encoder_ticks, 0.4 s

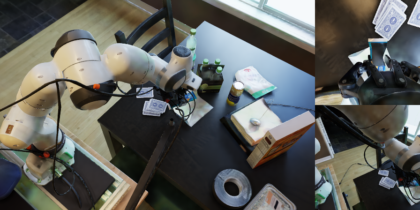R joints -65 34 37 -118 -35 144 31, 522 -280 81, 3 0 -100, 58 82 1, 44. Camera -122 -636 1171, 44 33 -84, 60 -80 0
1304,2433,2467,705,1653,3681,2403,44

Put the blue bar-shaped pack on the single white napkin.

1380,2541,2411,843,1646,3636,2477,4
